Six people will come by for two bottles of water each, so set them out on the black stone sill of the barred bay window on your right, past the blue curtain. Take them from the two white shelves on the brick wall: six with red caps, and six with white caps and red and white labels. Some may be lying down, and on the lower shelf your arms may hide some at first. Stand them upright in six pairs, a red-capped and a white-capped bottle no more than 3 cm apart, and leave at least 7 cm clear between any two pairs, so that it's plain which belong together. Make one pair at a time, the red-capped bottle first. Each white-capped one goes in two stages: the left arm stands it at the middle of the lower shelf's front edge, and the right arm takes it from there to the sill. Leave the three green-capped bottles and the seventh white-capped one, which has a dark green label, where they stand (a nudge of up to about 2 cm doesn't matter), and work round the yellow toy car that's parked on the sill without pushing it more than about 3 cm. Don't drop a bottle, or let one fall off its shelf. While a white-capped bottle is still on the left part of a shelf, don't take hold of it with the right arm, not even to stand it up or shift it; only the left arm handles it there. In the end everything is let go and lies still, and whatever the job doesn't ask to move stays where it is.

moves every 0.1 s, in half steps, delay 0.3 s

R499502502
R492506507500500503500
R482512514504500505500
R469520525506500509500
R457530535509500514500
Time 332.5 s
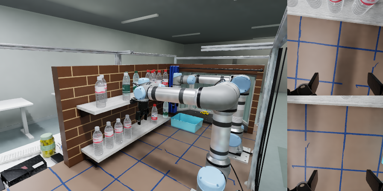C513 R571605590498600498557503582087 L494606506496600508552496585088

R444538546511502518500
R434544556513502522500
R427550563516502526500
R420554568519502529500
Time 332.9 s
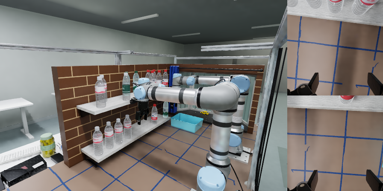C513 R568607592494600501557503582087 L494606506496600508552496585088

R417556573521502533500
R415556576524502535500
R415554576526502536500
R417552576526502539500
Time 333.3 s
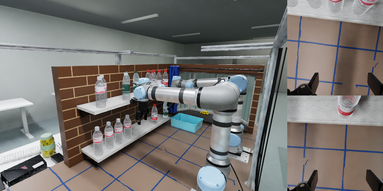C513 R558614600482598508558503582087 L494606506496600507552496585088

R421548574528500540500
R428544571528500540500
R433540568529500541500
R442534562529500541500
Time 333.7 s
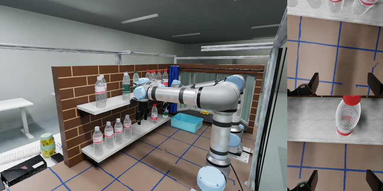C513 R549619608470594517558504582087 L494606506496600507552496585088

R451528556529500541500
R460522548530500540500
R470516540530500540500
R478510533529500538500
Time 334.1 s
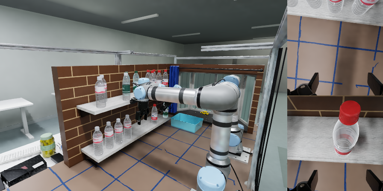C513 R539625618452583529557504582087 L494606506496600507552496585088

R488504526529500538500
R496500519528500536500
R502496514527500534500
R507494508525500531500
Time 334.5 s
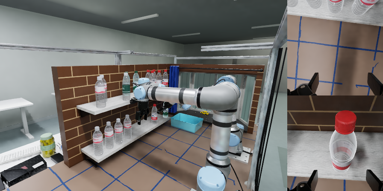C513 R535627622440570539557503582087 L494606506496600507552496585088

R510492503524500528500
R513490499521500525500
R514490498519500521500
R514490498516500519500
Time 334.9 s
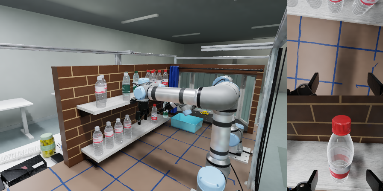C513 R535626624431556546556502583087 L494606506496600507552496585088

R512492497512500514500
R510494497509500511500
R507496498505500506500
R504498498
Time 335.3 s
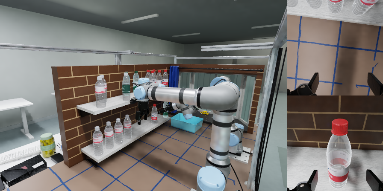C513 R537625624427547549556500583087 L494606506496600507552496585088

hold
hold
hold
hold
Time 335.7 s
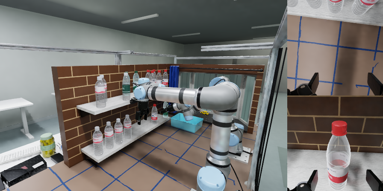C513 R538624623425543551556500583087 L494606506496600507552496585088

R479510515
R435532542
R392556567
R382562570
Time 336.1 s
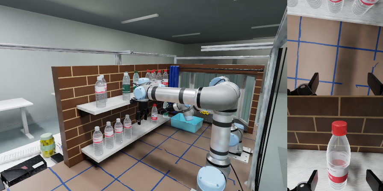C513 R538625623425542551556500583087 L494606506496600507552496585088

R404552554
R435536534
R464520518
R481510509
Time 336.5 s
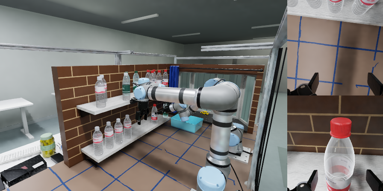C513 R526631631425543551556500583087 L494606506496600507552496585088

R490504503
R494500501
hold
hold
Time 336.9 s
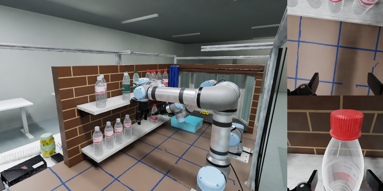C513 R522633633425543551556500583087 L494606506496600507552496585088

hold
hold
R504498498
R503498500500500500460
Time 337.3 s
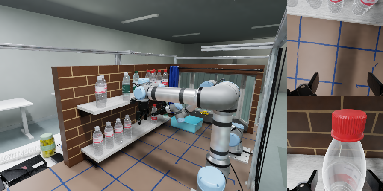C513 R521634633425542551556500583087 L494606506496600507552496585088

R503498500500500500460
R500500500500500500460
hold
R500500500500500500460
R499500502500500500460
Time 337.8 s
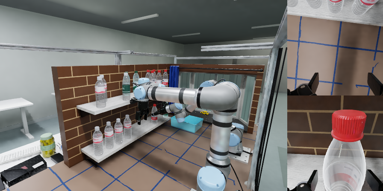C513 R522633633425542551556500583080 L494606506496600507552496585088

R504482498500500500460
R509464494500500500460
R535444476500500500460
R560428459
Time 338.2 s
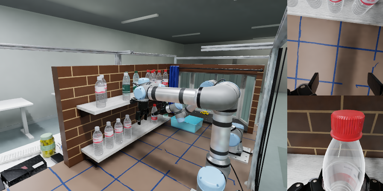C513 R522633633425543551556500583062 L494606506496600507552496585088

R582420446
R596416436
R602416431
R606416429
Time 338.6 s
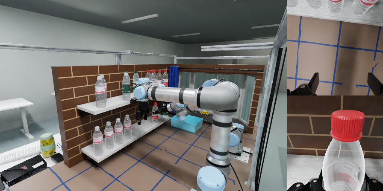C513 R526627630425543551556500583062 L494606506496600507552496585088

R608416427
R610414427
R583434444
R557456463
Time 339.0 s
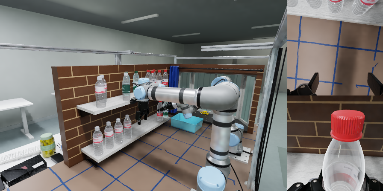C513 R539617621425543551556500583062 L494606506496600507552496585088

R533474479
R517486490
R508492496
R504496498
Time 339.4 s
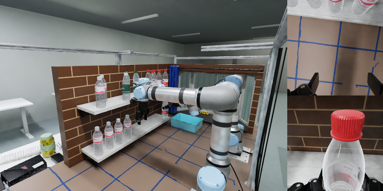C513 R548609615425543551556500583062 L494606506496600507552496585088

hold
hold
hold
hold
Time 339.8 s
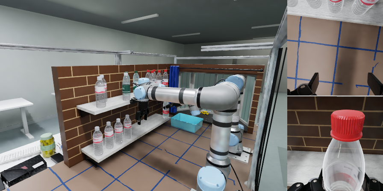C513 R549609614425543551556500583062 L494606506496600507552496585088

R503502512500502500490
R518506543500510500490
R544516589500522500490
R579526647498536499490
R622536703498552499490
R607532672498544499490
R648538705498554499490
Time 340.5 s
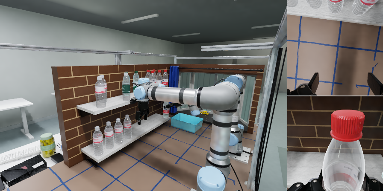C513 R551609619427542554559500581062 L494606506496600507552496585088

R696546733498566499490
R667540692498556499490
R725548721498568499490
R675536660498552499490
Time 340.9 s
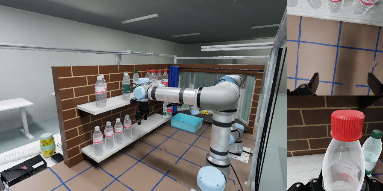C513 R568613645441543569576500565062 L494606506496600507552496585088

R741544689498566499490
R689534638497550500490
R766546665497568500490
R711536622497552500490
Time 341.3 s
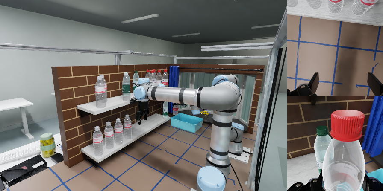C513 R591618669461544581590500544062 L494606506496600507552496585088

R795546639498570499490
R732536600498556499490
R816546607500572500490
R745536575500556500490
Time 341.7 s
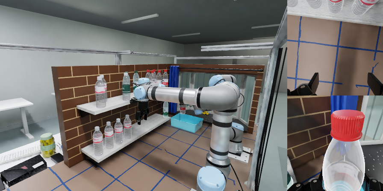C513 R619623687482544588598500520062 L494606506496600507552496585088

R827546571500574500490
R753536547500556500490
R832544530500574500490
R757534514500556500490
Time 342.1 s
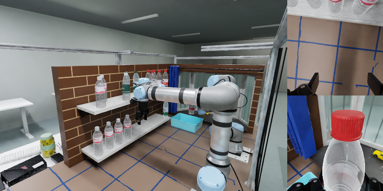C513 R653627699506544590600500493062 L494606506496600507552496585088

R828542492500572500490
R750534487500554500490
R813540459500570500490
R737532460500552500490
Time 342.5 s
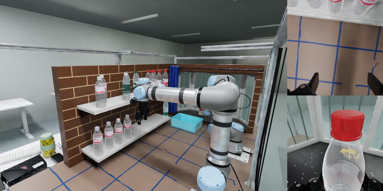C513 R688632703530544585594500467062 L494606506496600507552496585088

R791538428500566500490
R721530439500550500490
R764536406500562500490
R697528424500548500490
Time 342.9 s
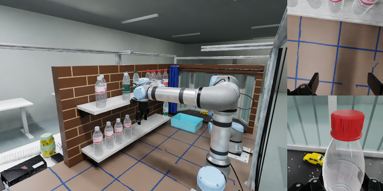C513 R718635700548544576584500446062 L494606506496600507552496585088

R731532391501556498490
R743534368501562498490
R696528388501550498490
R695528372501552498490
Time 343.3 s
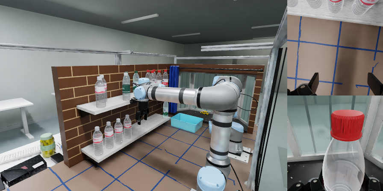C513 R750639690566543561568500427062 L494606506496600507552496585088

R675526373501548498490
R656524378500544500490
R620520400500536500490
R581514430500524500490
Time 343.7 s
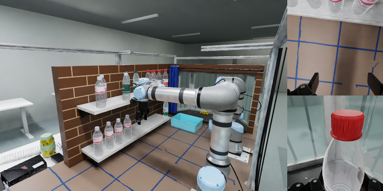C513 R775642675579542545550500413062 L494606506496600507552496585088

R546510457500514500490
R524506478500508500490
R511506488
R506504495
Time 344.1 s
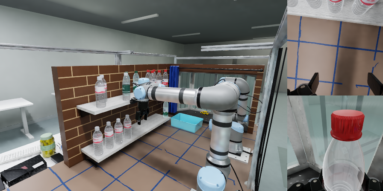C513 R789644664584542534537500407062 L494606506496600507552496585088

R502504497
hold
hold
hold
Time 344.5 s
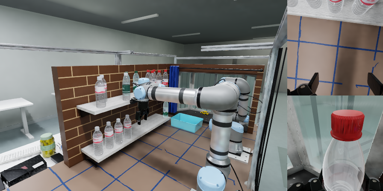C513 R790645663585542532536500407062 L494606506496600507552496585088

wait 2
R499512502
R499524504
R499534504
R499532504
R498526503
R499516502
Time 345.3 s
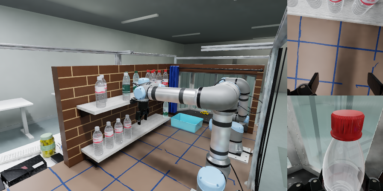C513 R791647663585542532535500406062 L494606506496600507552496585088

R499512502
R497512500499498502525
R497512500498498503525
R497512500498498503525
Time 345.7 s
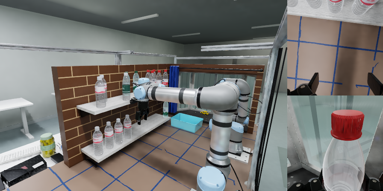C513 R791648663585541532535500406062 L494606506496600507552496585088

R497512500498498503525
R461486486498498503525
R427452471500500500512
R392426458
